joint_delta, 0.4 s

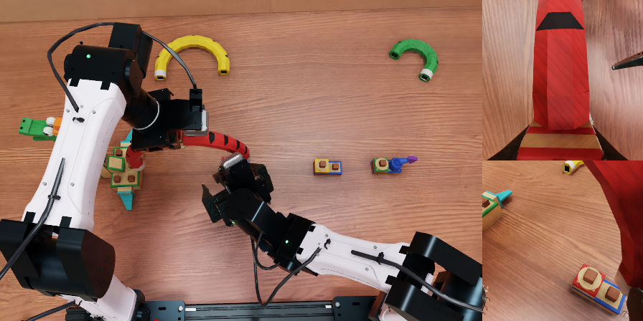R joints 59 91 36 21 23 17, 268 61 115, 74 44 -51, 50 -86 -3, 91. L joints -9 102 99 -85 18 81, 316 149 217, -1 -31 -95, -100 0 1, 31. Camera 19 24 908, 34 1 -94, -2 -100 -1

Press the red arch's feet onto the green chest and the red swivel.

R507503494497481486501 L511514463539461507469
